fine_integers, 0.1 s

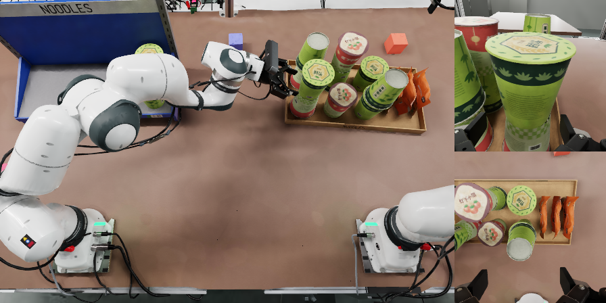R 522 -570 441, -15 4 -99, -7 -100 -3, 90. L 492 -229 160, -8 -92 -39, -100 7 5, 90. Camera -91 13 1034, 35 1 -94, 0 -100 -1
52161,-57007,44051,-30950,998,2362,8980,49168,-22917,16030,14522,-15066,9078,8980

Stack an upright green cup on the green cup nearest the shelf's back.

52161,-57007,44052,-30950,998,2362,8980,48996,-24482,15827,14252,-15011,9274,8980
